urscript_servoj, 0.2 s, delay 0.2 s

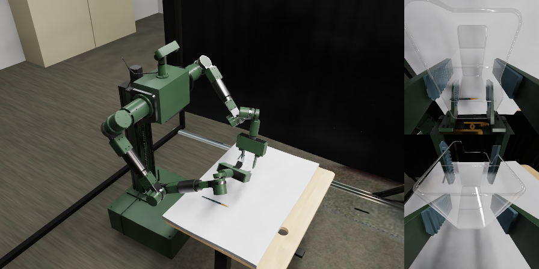R joints 131 -89 -99 -75 64 93 -62, 584 -25 84, 5 86 -51, 100 -6 0, 61. L joints -139 -104 139 -83 -38 114 -152, 587 28 98, -1 -16 -99, 100 -6 0, 62. Torso joints 562. Base. Head 0 50. Camera 1129 -1348 1280, -42 71 -56, 86 51 0
servoj([2.2920, -1.5617, -1.7223, -1.3058, 1.1193, 1.6182, -1.0753]) # right
rq_move(74) # right
servoj([-2.4208, -1.8097, 2.4196, -1.4409, -0.6674, 1.9846, -2.6485]) # left
rq_move(72) # left
set_torso([0.562])
set_base([0.000, 0.000, 0.0000])
set_head([-0.0001, 0.8777])

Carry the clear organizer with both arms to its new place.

servoj([2.2642, -1.5398, -1.7114, -1.3409, 1.1344, 1.6338, -1.0783]) # right
rq_move(114) # right
servoj([-2.4062, -1.8323, 2.4385, -1.4425, -0.6529, 1.9797, -2.6748]) # left
rq_move(113) # left
set_base([0.000, 0.000, 0.0002])
set_head([-0.0001, 0.8762])
